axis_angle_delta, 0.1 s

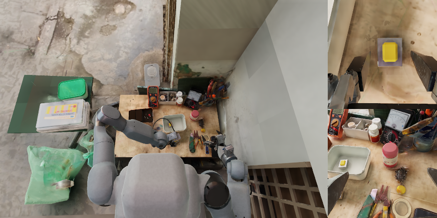R 295 -320 260, 78 25 -58, 29 -96 -2, 101. L 289 -117 34, 14 -38 -91, -94 -33 -1, 54. Camera 60 -19 1337, 35 -1 -94, -2 -100 0

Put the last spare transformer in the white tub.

left position: 0.2 -0.4 -1.3; rotation: 0.12 0.68 0.72 0.6; gripper: 5.0
